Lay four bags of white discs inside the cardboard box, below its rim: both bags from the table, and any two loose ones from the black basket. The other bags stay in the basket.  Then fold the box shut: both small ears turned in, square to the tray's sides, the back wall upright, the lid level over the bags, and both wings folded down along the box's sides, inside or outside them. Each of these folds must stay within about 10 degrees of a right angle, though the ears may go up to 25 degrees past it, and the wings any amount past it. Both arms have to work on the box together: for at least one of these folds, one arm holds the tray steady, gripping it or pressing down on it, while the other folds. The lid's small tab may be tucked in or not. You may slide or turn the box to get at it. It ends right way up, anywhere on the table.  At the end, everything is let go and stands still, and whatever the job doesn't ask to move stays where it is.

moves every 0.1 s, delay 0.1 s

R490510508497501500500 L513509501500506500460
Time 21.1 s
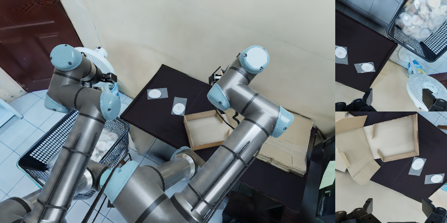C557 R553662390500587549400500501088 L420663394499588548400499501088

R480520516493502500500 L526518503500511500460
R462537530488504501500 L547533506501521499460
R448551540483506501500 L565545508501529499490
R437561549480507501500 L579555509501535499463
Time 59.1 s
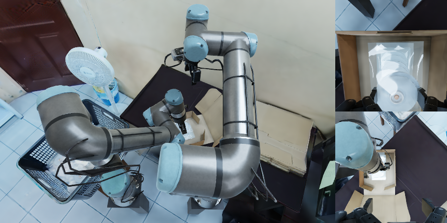C557 R519670404500600500474500597087 L512748379517599505474500597070

L502528500
L501516500500500500518
L500508500500500500518
L500504500500500500518
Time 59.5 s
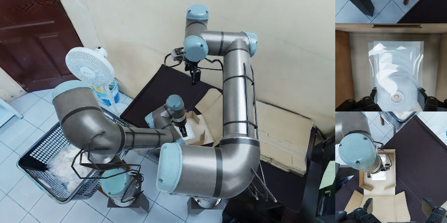C557 R519670404500600500474500597087 L512757379517599505474500596070

L500502500500500500518
L500501501500500500517
hold
hold
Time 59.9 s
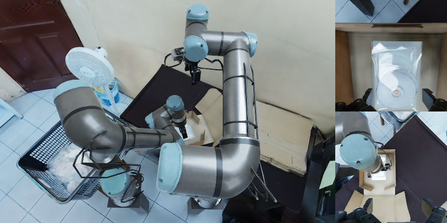C557 R519670404500600500474500597087 L512757379517599505474500596087

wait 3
L501483500
L501469500
L488450507502500495460
L474437514503500491460
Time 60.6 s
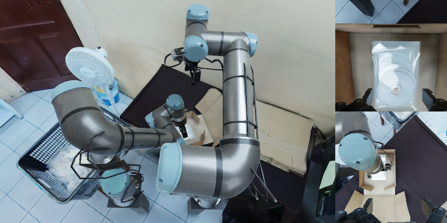C557 R519670404500600500474500597087 L512755380516599505474500596087

L450449526505500483460
L431464536507500477490
R509512496 L419485543509500472463
R519524492 L413499548510500470478
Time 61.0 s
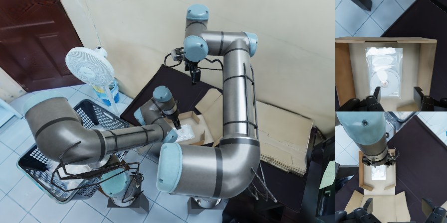C557 R519670404500600500474500597087 L503742386528596507473500596055

R535545486 L439518541508500475491
R548562480 L465532532507500482492
R558575476 L490539522504500489500
R565583473 L506542514502500494500
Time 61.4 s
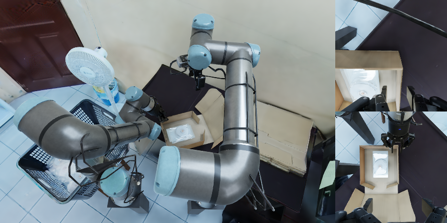C557 R526679401500600500474500597087 L488745397548587513473500596039

R565590472 L509532508
R564594472 L508522504
R552601475 L505513501
R541607479 L503507500
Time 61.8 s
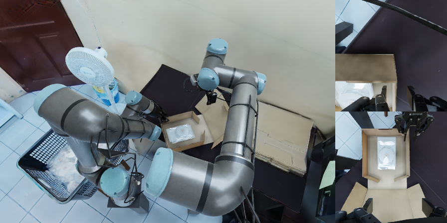C557 R541700394500600500474500597087 L489753400551585514473500596039

R525612484 L502504499500500500461
R512615489 L501502499500500500461
R502615492 L500500499500500500461
R496612493
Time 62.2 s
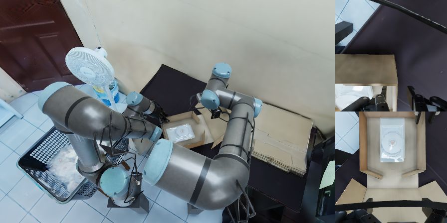C557 R548726390500600500474500597087 L490755400551585514473500596034

R493597494 L499499500500500501472
R491582494 L499499500500500500486
R492556495
R494535497
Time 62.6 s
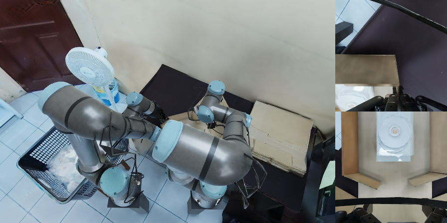C557 R547750389500600500474500597087 L490755399551585514473500596003

R496519498
R498510499
R499505499
R500503500
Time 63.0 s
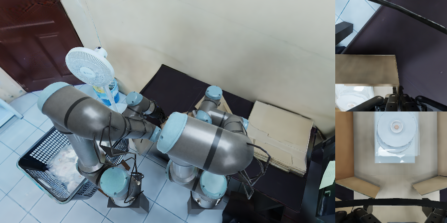C557 R546757388500600500474500597087 L490754399551585514473500596003

hold
hold
hold
hold
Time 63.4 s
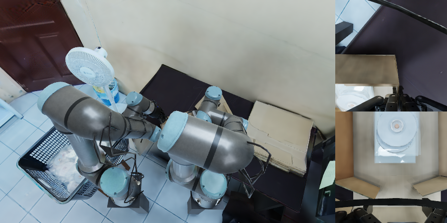C557 R546757388500600500474500597087 L490754399551585514473500596003

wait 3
R489499497
R479499495
R470500492
R464501490
R473486492
R484471495
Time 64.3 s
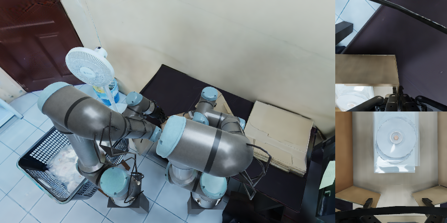C557 R540757387500600500474500597087 L490754399552585514473500596003

R498445501500501500500
R509424508500503501500
R521415524498513503460
R531412538496522505460
